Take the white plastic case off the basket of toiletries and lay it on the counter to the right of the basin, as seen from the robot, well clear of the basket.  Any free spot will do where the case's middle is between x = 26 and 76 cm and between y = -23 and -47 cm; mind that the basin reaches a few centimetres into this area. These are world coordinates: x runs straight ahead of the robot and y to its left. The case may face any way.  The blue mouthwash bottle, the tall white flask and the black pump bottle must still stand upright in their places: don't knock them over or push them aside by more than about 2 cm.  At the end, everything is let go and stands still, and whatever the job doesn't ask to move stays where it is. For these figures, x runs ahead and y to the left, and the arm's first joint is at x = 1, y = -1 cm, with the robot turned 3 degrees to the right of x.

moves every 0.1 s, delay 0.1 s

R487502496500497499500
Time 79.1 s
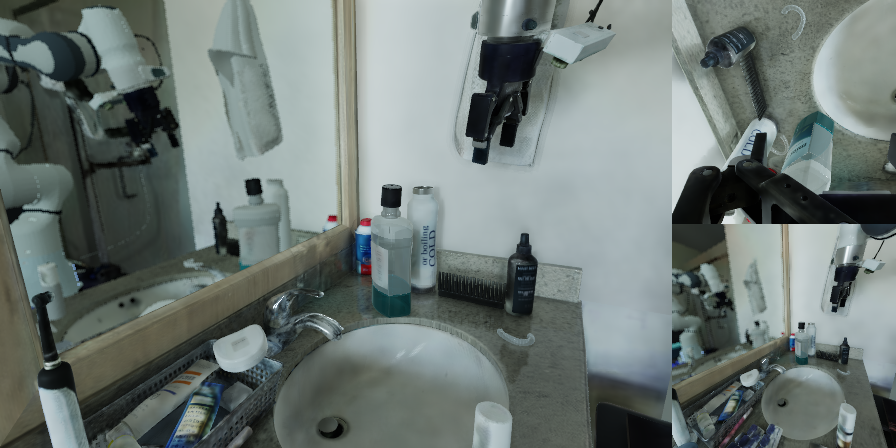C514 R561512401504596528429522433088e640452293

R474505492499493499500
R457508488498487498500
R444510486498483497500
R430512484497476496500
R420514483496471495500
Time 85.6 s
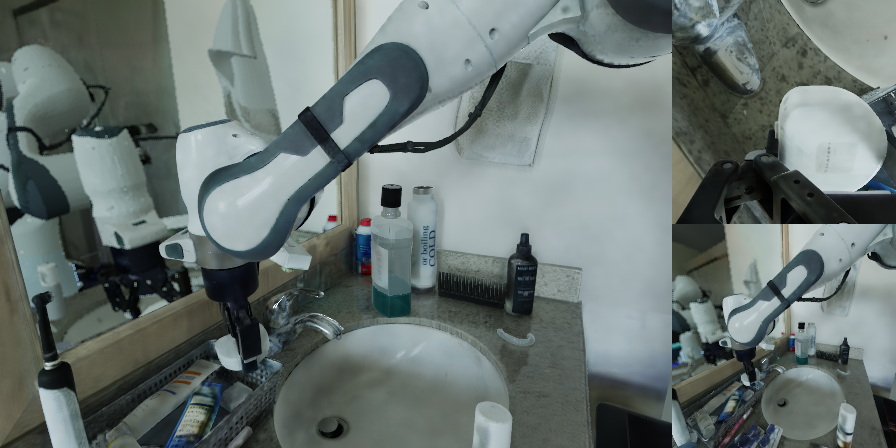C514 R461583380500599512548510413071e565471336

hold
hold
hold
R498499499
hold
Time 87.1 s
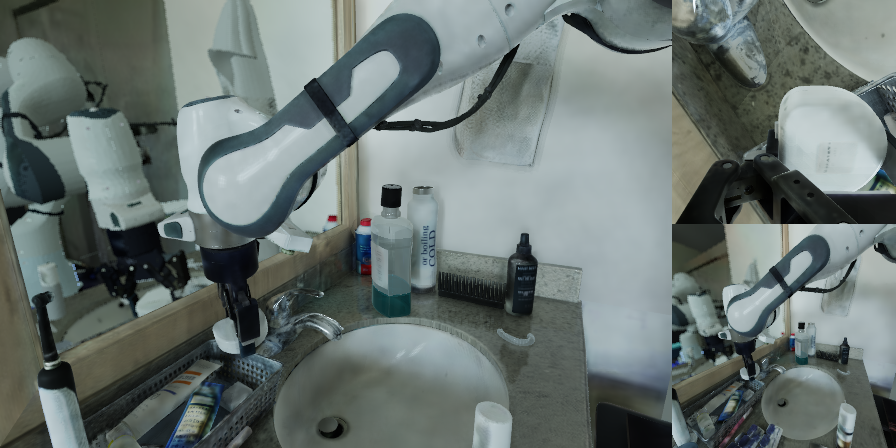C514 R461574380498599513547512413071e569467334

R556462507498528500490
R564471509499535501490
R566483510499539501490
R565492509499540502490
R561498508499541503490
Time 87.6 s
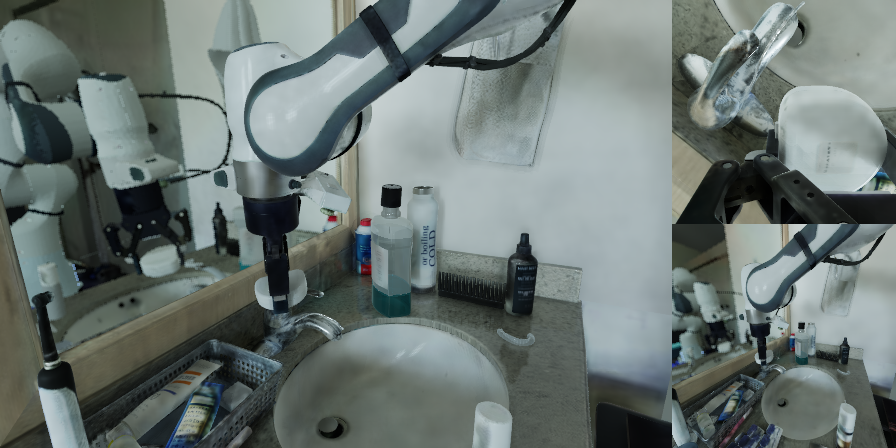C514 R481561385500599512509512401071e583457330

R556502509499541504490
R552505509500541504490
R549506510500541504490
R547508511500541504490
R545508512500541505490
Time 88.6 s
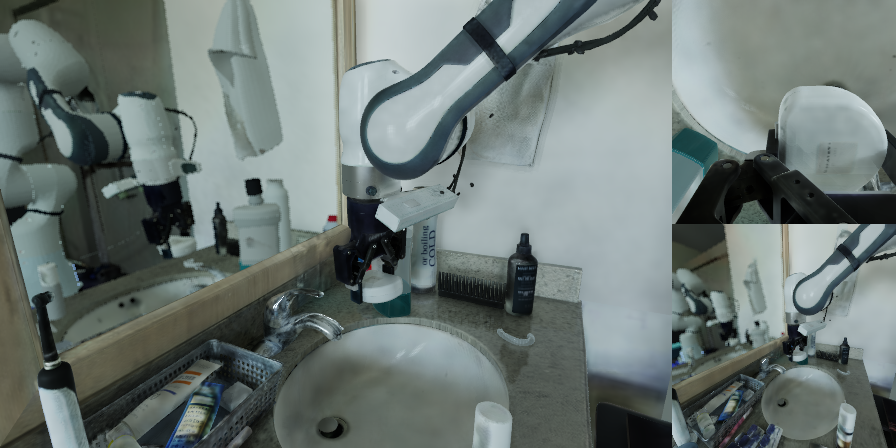C514 R515566396502600509421507439071e601450326

R544514518501541504490
R547516520501541504490
R548518522501541503490
R553522526501540503490
R556525530501539503490
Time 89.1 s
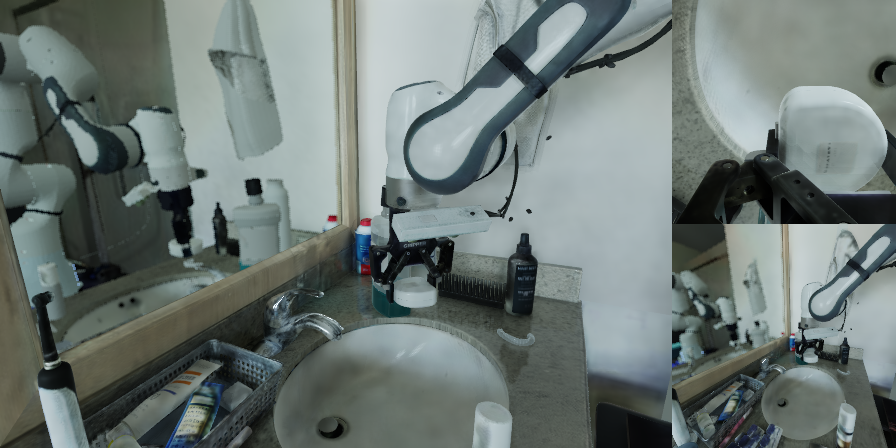C514 R532573404501600508401502486071e606449326

R559529535501527502490
R560532538501516501490
R552534540501508500490
R545535540
R533533540
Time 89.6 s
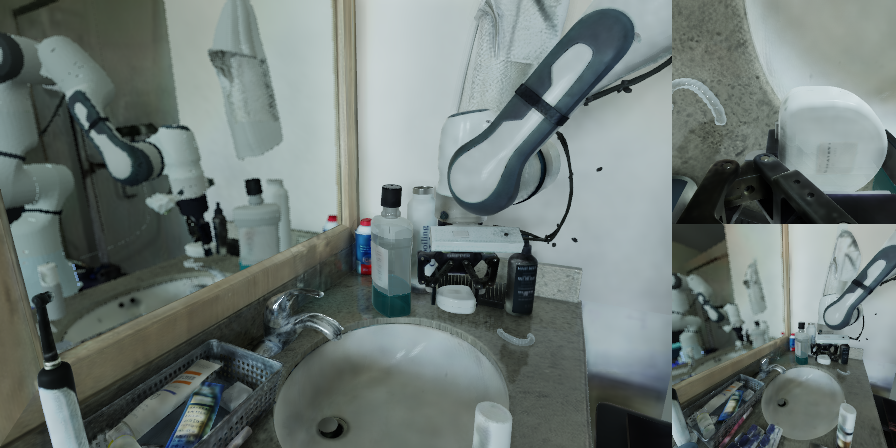C514 R557584418500600509401499515071e607450331

R526532539
R516526538
R510521539
R504519531
R501518523
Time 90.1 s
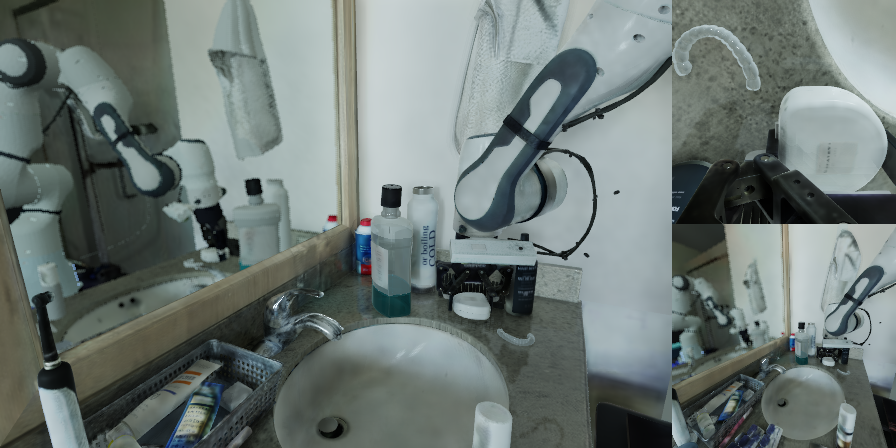C514 R565591427500600509401498516071e603453338

R498518515
R497518511
R496516508
R495515507
R494513506
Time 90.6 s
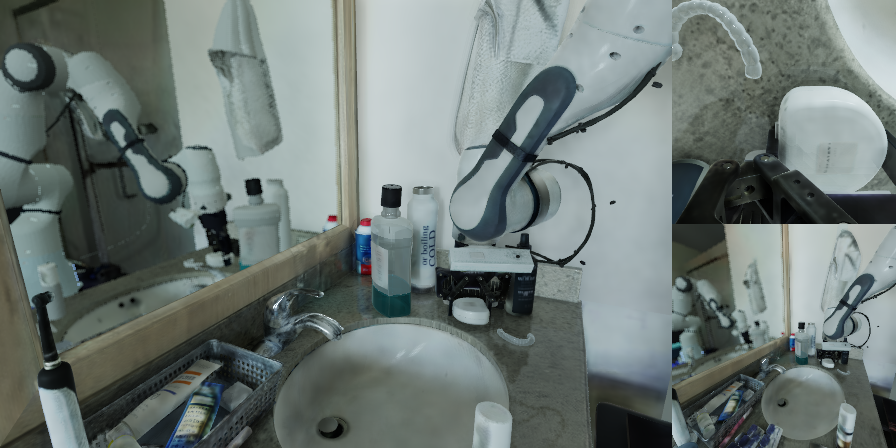C514 R566596429501600509401499516071e600455342

R493512506
R493509506
R493507506
R494507506
R494507506
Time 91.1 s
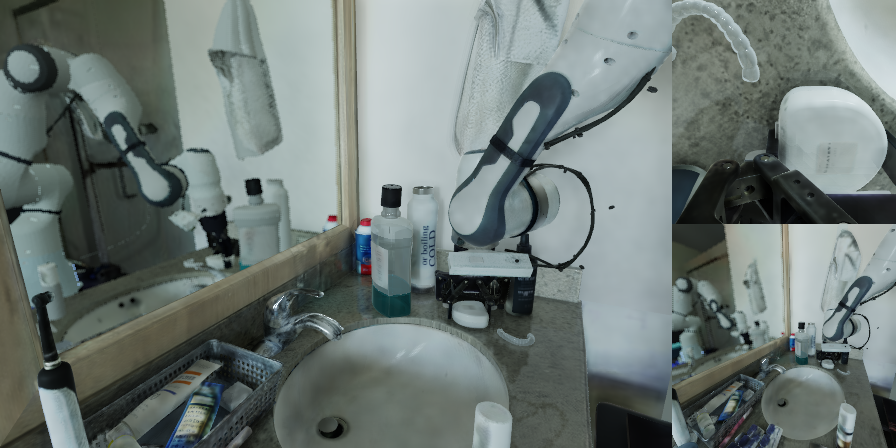C514 R566597429501600510401499516071e599456343

R494507506
R495507505
R498506503
R500506502
R501506500
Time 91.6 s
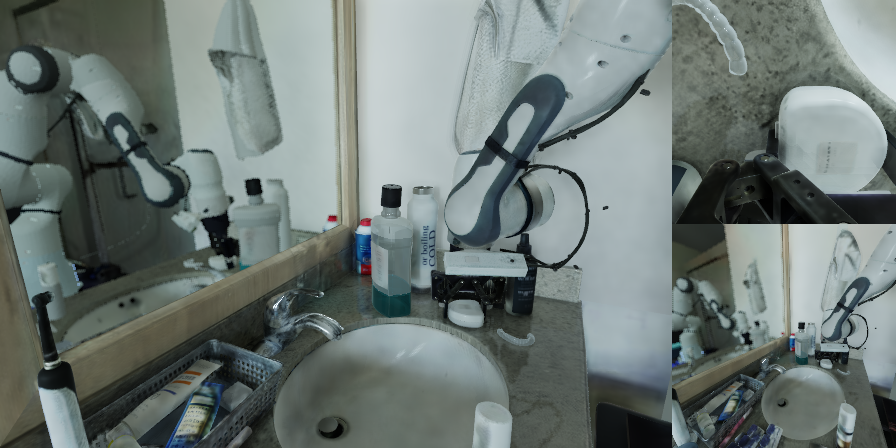C514 R564598431500599510401499515071e598456344

R502506499
R502506498
R501503499498500499517
R500500500498500499517
R500491496498500499517
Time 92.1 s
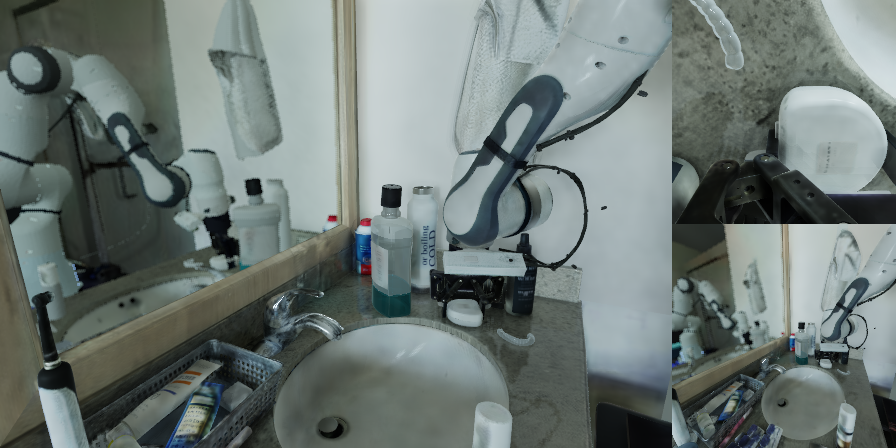C514 R564598432500599510401499514074e598457344

R499482493499500499511
R498465489
R498452484
R499439480
R501432478
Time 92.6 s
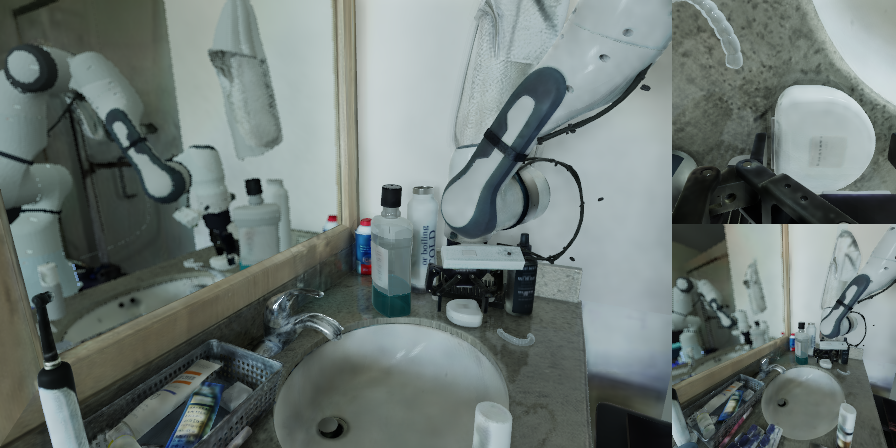C514 R562593431501600509401500513088e600455342

R503436477
R505442477
R507460480
R507476483
R508488486
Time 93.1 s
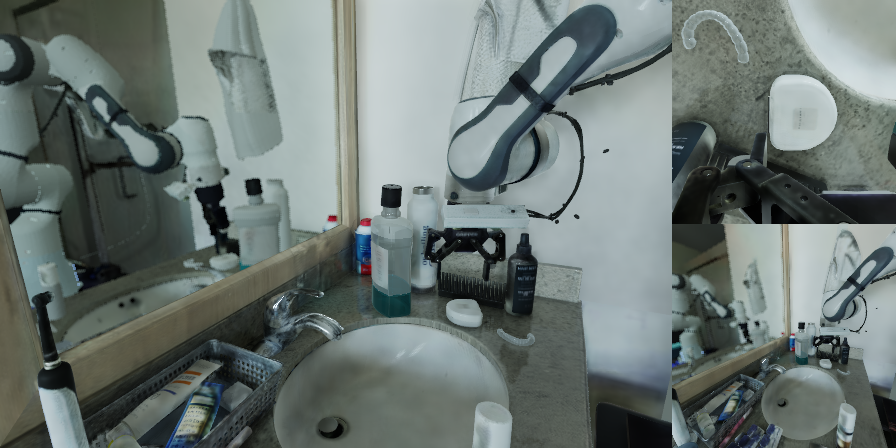C514 R561574427500600509401499513088e609450332

R507493487
R507494489
R506493490
R505492491
R504493493
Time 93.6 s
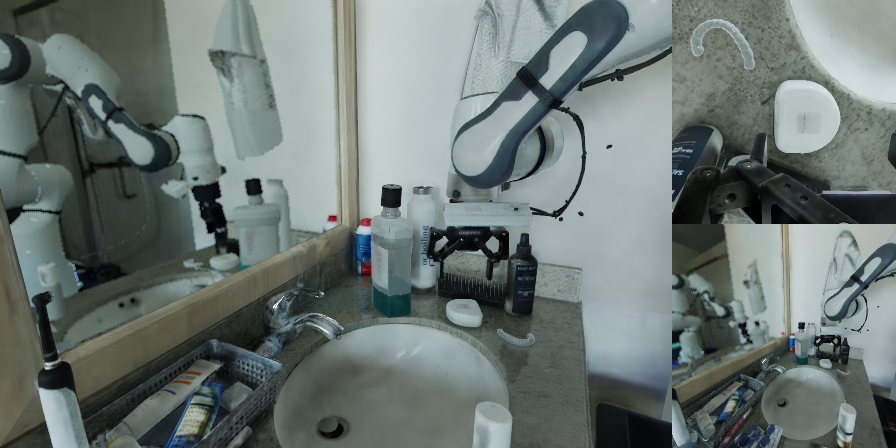C514 R562574426501600509401500513088e610449330

R503495496
R502498498
hold
R500502501
R499502502
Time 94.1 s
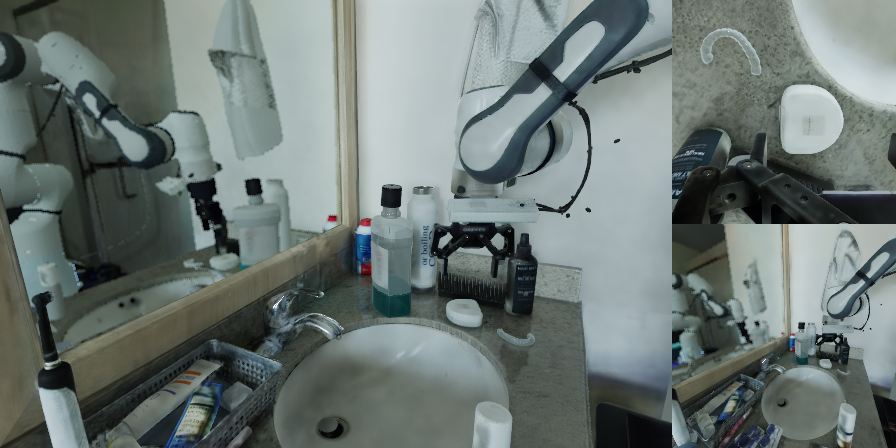C514 R563572424501600509401500515088e613449328

R499502503
R499501503
R499501503
R499501503
R499501503
R499501503
R499501503
R499501503
R499500503
R499500502
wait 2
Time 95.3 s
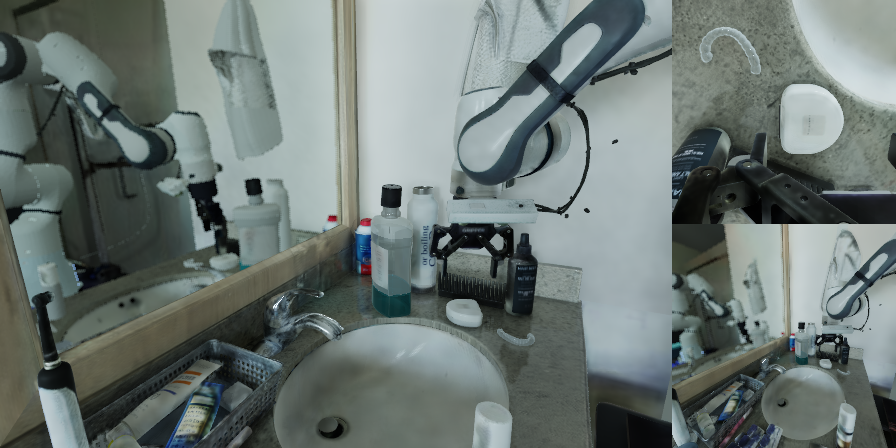C514 R563573424501600509401500514088e612449328

hold
hold
hold
hold
hold
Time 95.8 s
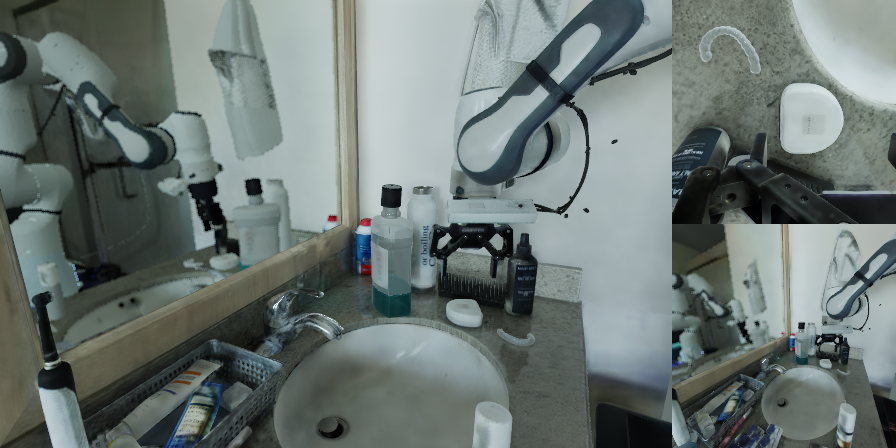C514 R563573424501600509401500514088e612449328

hold
hold
hold
hold
hold
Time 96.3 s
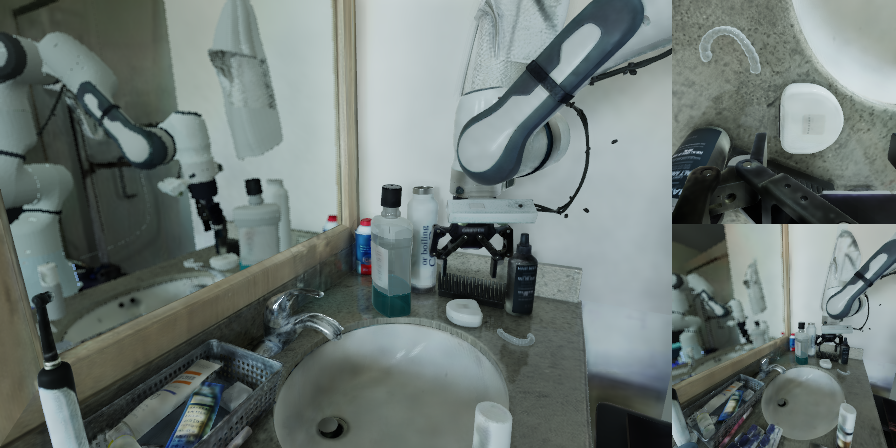C514 R563573424501600509401500514088e612449328

hold
hold
hold
hold
hold
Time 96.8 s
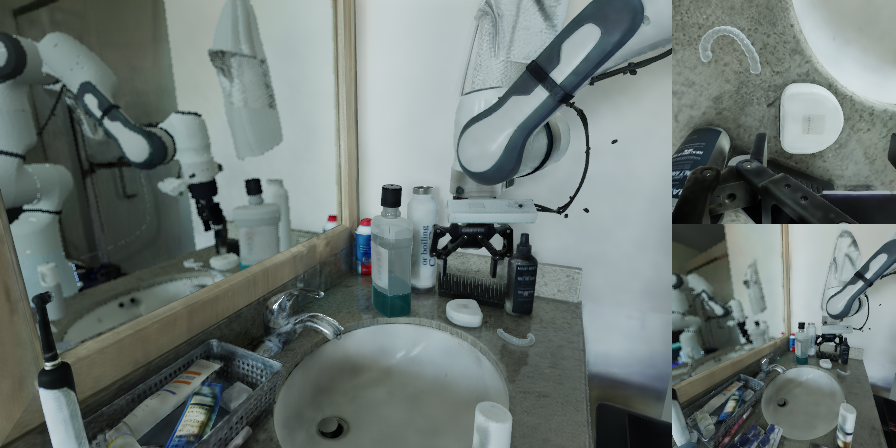C514 R563573424501600509401500514088e612449328

done
